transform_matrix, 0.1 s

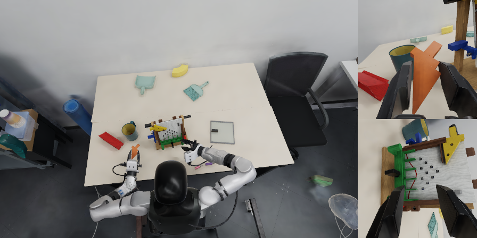R 287 -43 155, 50 78 -37, 53 6 85, 40. L 265 215 128, 100 -5 2, -4 -98 -19, 32. Camera -85 -32 1110, 48 0 -88, -3 -100 -2
right matrix: -0.684 0.531 0.501 0.287 0.621 0.062 0.782 -0.043 0.384 0.845 -0.372 0.155; gripper: 0.040
left matrix: -0.034 -0.043 0.999 0.265 -0.187 -0.981 -0.049 0.215 0.982 -0.189 0.025 0.128; gripper: 0.032

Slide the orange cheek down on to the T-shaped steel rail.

right matrix: -0.683 0.531 0.501 0.287 0.621 0.061 0.782 -0.043 0.385 0.845 -0.372 0.155; gripper: 0.039
left matrix: -0.091 -0.157 0.983 0.256 -0.220 -0.960 -0.173 0.181 0.971 -0.232 0.053 0.127; gripper: 0.000
